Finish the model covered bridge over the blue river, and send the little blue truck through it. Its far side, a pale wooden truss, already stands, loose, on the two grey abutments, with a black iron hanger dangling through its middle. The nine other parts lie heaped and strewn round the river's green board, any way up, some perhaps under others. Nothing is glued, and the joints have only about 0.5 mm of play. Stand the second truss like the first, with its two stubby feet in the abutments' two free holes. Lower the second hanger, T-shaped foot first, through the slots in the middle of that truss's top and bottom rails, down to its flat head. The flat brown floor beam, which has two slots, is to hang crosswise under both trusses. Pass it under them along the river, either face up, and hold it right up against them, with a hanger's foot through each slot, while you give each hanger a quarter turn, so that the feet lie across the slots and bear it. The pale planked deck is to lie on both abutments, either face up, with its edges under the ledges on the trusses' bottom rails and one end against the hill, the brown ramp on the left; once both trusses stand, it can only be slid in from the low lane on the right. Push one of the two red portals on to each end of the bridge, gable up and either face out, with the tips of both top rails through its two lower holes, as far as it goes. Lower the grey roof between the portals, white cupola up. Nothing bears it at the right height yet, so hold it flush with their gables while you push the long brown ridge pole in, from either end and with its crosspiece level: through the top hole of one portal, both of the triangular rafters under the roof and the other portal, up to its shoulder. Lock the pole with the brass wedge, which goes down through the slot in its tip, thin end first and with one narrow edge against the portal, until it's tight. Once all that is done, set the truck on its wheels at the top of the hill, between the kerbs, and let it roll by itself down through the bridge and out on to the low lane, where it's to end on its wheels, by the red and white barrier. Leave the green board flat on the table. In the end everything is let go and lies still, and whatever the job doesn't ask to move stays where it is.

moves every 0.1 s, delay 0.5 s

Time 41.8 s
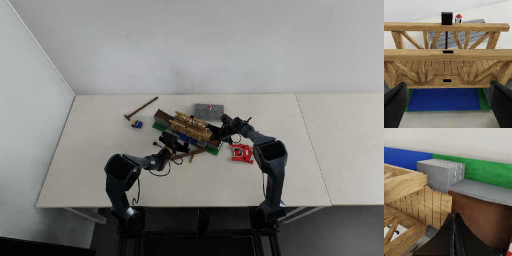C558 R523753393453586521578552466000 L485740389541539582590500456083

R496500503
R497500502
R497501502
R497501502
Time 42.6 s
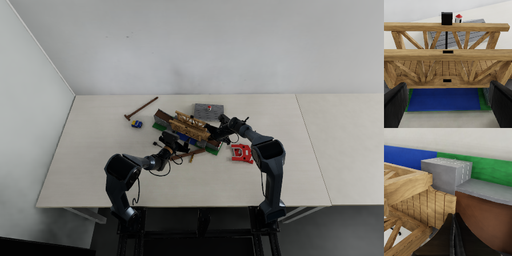C558 R520754393452585520578552465000 L485740389541539582590500456083

R498503501
R500500500500500500500
R500500500
hold
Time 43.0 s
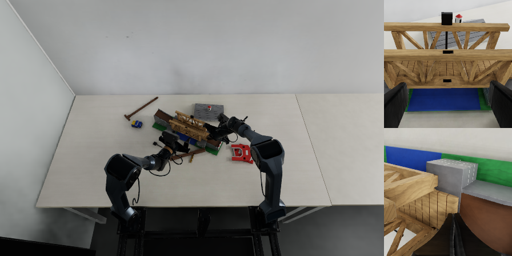C558 R519754394452585521578552465000 L485740389541539582590500456083

hold
R500496500 L498495499499499500460
R501492500 L495491497498499499460
R501486500 L491491502493496497468
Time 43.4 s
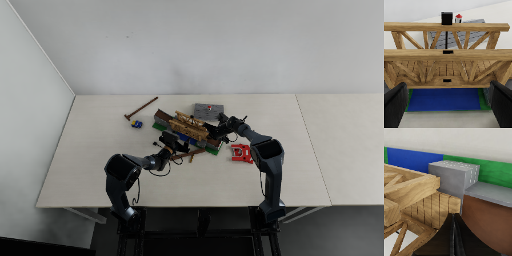C558 R519753395452585521578552465000 L485740389541539582590500456083

R501480499 L489495506488493495486
R501475498 L484496512482488491495
R501473498 L481494517479485488500
R501474497 L476492518475481486500
R502474497 L473491516473479484500
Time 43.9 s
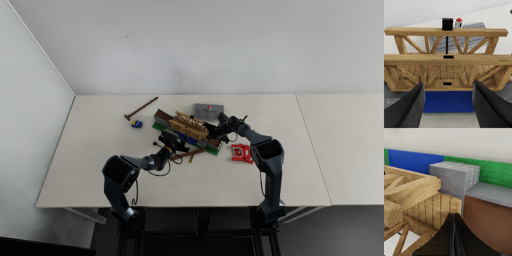C558 R519753395452585521577552464000 L484738389541539583590500456049

R502481498 L471494512471477485500
R502488498 L470498509470476486500
R503493498 L471505505470476488500
R503495499 L470509503470476491500
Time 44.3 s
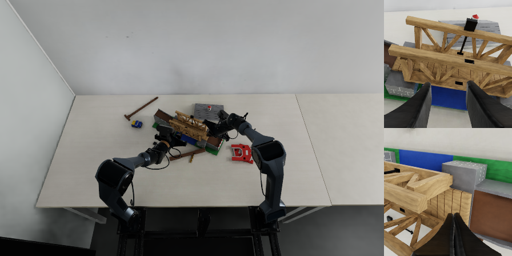C558 R518747396452585521577552464000 L478736392534551579594484471036

R503495499 L470517501469477493500
R503494499 L471522499467477493500
R502495499 L472526496467477495500
R502496500 L473528494466476495500
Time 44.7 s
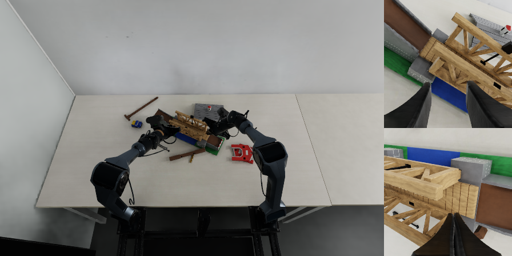C558 R518743395452585521578552464000 L469733396524569568592462505036

R502499500 L474528491467476496500
L473527488467476497500
L476522487470478498500
L479518486473480499500
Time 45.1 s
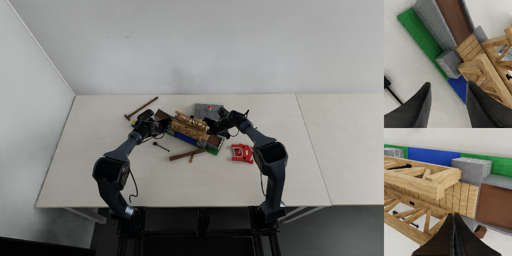C558 R518742395452585521578552465000 L459737397516586548582462542036

L483515487478484500500
L486515488481486500500
L491516491487491500500
L496518494492495500500
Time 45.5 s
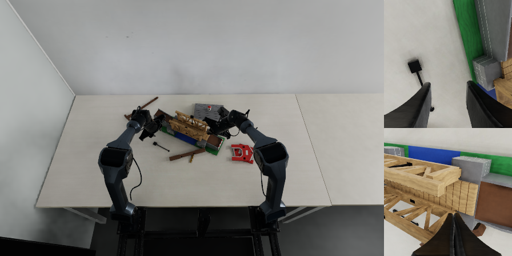C558 R518741395452586520578552466000 L451744396511597523567476570036

L499513496495498500500
L500508497497499500500
L500506497497499500500
L500505497
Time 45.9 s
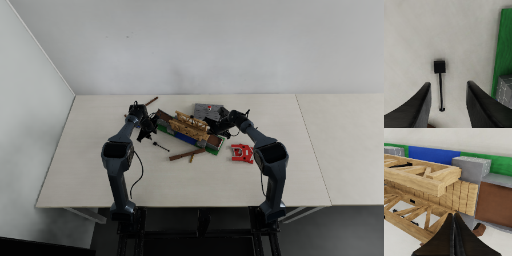C558 R518741395452585520578552466000 L444750392509600500550495586036

L499505496497500500500
L499505497
L500504498
L500502498
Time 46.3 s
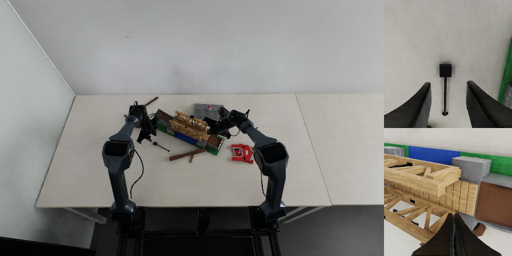C558 R518741395452585520578552466000 L444752392510599496548499588036

hold
hold
hold
hold
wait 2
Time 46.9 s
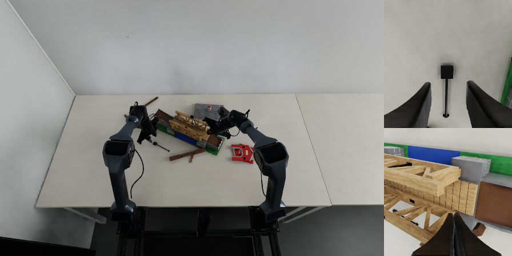C558 R519741395452586520578552466000 L444754391510599495548500588036

hold
L501509501
L502518500500501501500
L502518501
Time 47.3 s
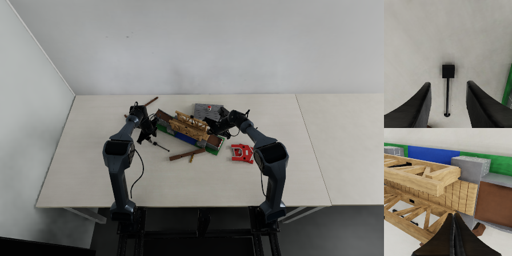C558 R519741395452586520578552466000 L444754391510599494548500588036

L501519500
L501518500
L501517499
L502515499
L502514499
L502511499
L503511499
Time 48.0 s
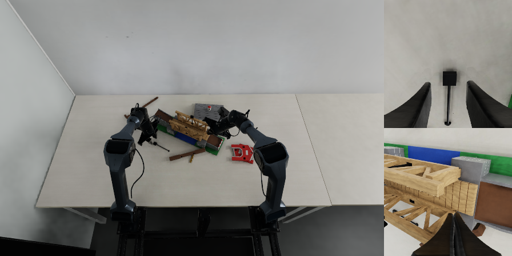C558 R519741395452586520578552466000 L444758391509599493547501588036

L503511499
L503511499
L503509499
L503506499
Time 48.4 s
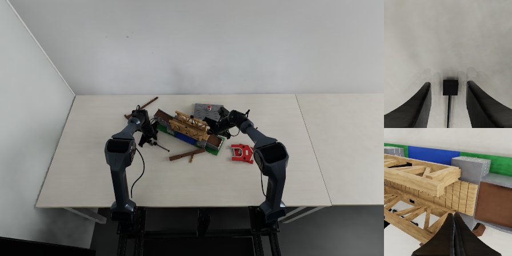C558 R519741395452586520578552466000 L444762391509599493547502588036

L503504499
L502504498
L502504499
L503504498
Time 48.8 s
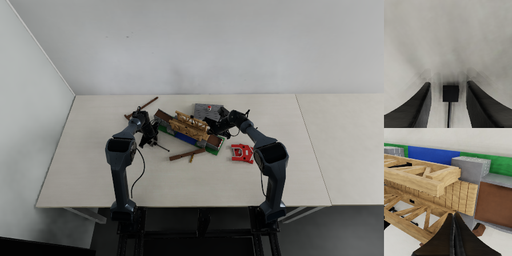C558 R519741395452586520578552466000 L444764391509599494547502588036

L502502499
L501502499
hold
hold
hold
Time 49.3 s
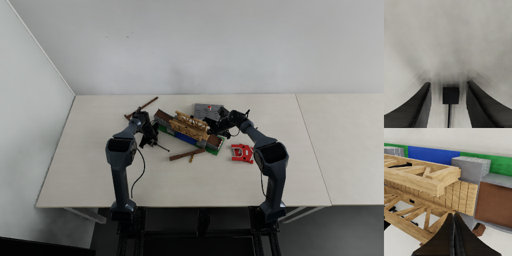C558 R519741395452586520578552466000 L444765391509599494547502588036

hold
L500500500500500500465
L500500500500500500465
L500500500500500500480
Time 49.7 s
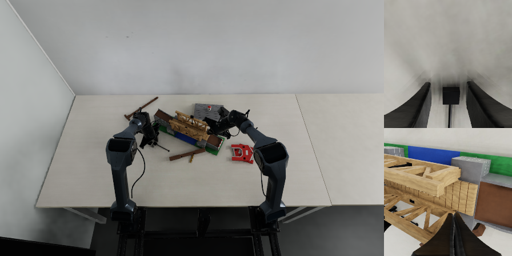C558 R519741395452586520578552466000 L444766390509599494548501588036

L500500500500500500484
L500500500500500500484
L500500500500500500484
hold
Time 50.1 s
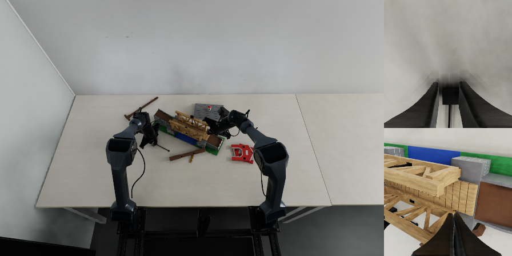C558 R519741395452586520578552466000 L444766390509599494548501588019

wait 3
L500493500
L500487500
L500479501502501500490
L501472503503501500490
L507463510510506500490
L512459515516511499490
L519455520524517500490
L523454523530521500490
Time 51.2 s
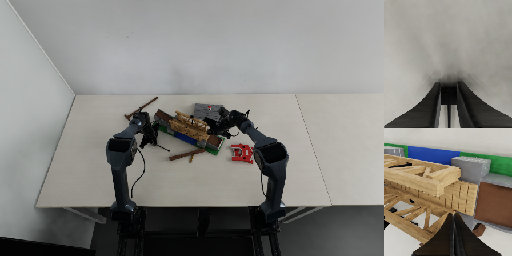C558 R519741395452586520578552466000 L444765390509599493548502588016

L526451523534523501490
L527448523536524502490
L528446520537523503490
L528444518538523504490
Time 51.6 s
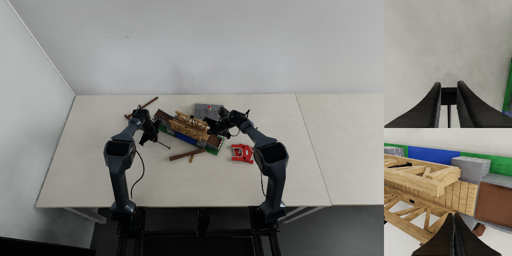C558 R519741395452586520578552466000 L447756392510600502554493584016

L529444514538523506490
L530444512539522507490
L531446509539522509490
L531448507539521510490
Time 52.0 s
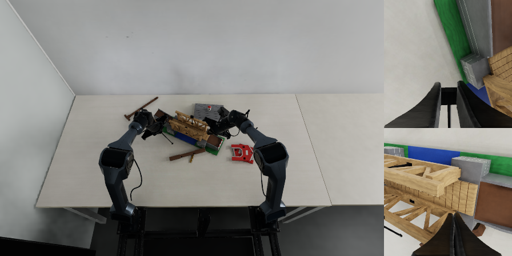C558 R519741395452586520578552466000 L456742399513593534573468560016

L532452504539521512490
L533456502539520513490
L535462499539519514490
L534465496539516515490
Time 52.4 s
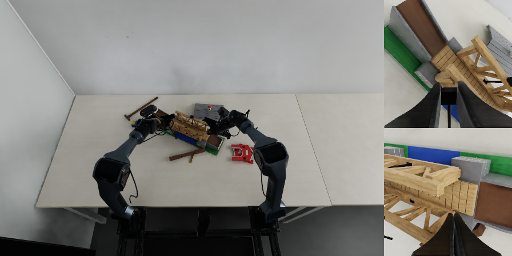C558 R519741395452586520578552466000 L466728403521575563587456523016

L529468494536512513490
L525471492533510511490
L519480492526508508490
L515488492521506507490
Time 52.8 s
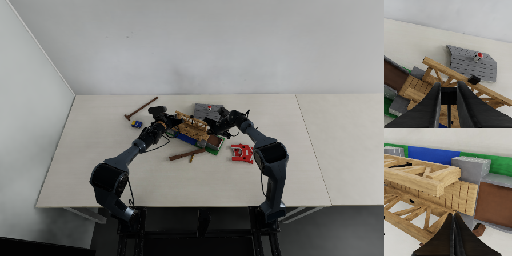C558 R519741395452586520578552466000 L477717404532550581593467484016

L510498495513504504490
L506504498508502502490
L503502500505501500490
L503498500503501499490
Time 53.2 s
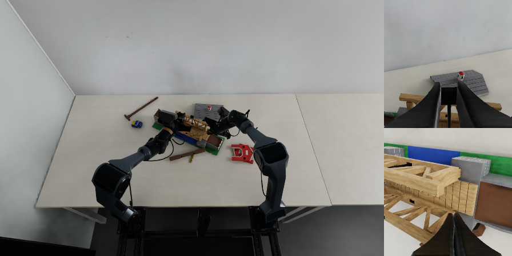C558 R519741395452586520578552466000 L487710401540524589592492461016

L503494500503501499490
L503493500503501499490
L502493500
L502494500
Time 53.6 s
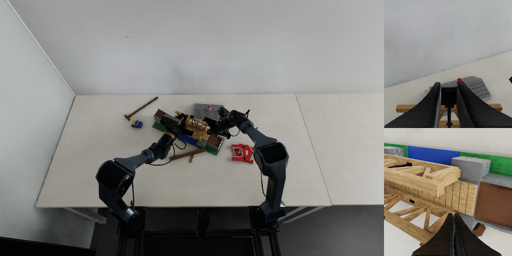C558 R519741395452586520578552466000 L489711400542516589590501457016

L502495500
L501496500
L501498500
hold
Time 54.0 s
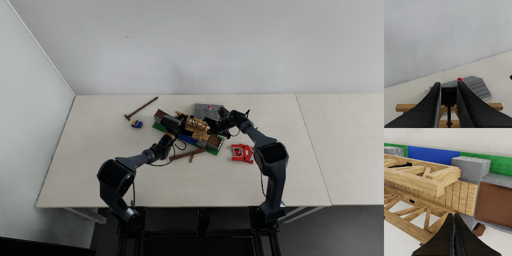C558 R519741395452586520578552466000 L489712400542515590591502457016

hold
hold
hold
R499494499501500500530
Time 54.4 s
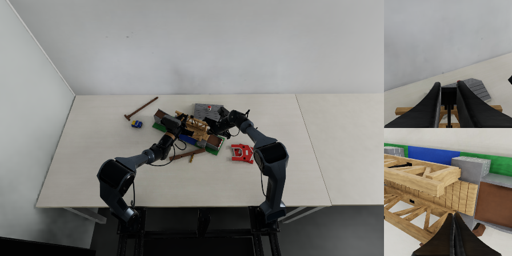C558 R519741395452586520578552466000 L490711400542513590590502457016

R499489498501500499530
R503490492506500495520
R506494486510500491500
R509497478517499488500
R511499473522498486500
R511495472529494487500
R511492473533490488500
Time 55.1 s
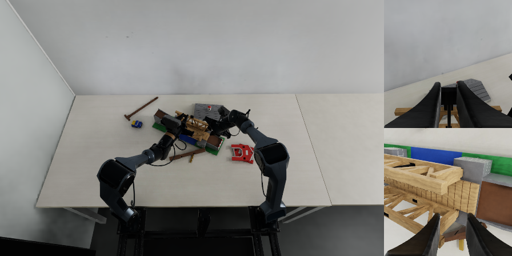C558 R519740395452585521578552466027 L490710400543513590590502457016

R507488484534485489500
R502486493534483490500
R497484504533480489500
R494483511533479488500
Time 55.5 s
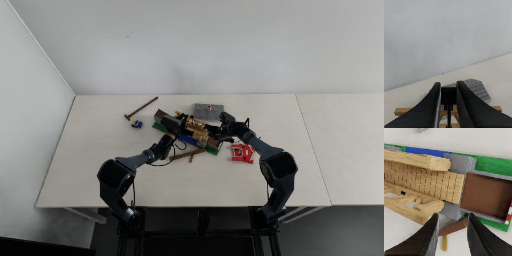C558 R523738386464585538585547477030 L490710400543513590590502457016

R489484517532477487500
R485484521531476487500
R484489525529476485500
R484493528528477484500
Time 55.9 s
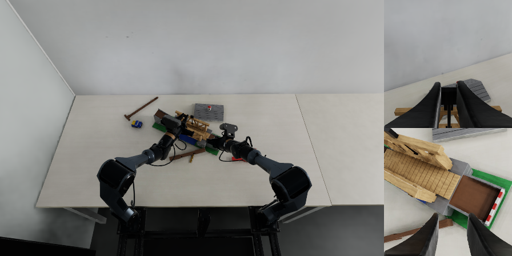C558 R527736380466571561592538507030 L490710400543513590590502457016

R484496526526478485500
R483495525526478487500
R484496519523480489500
R485498514520482491500
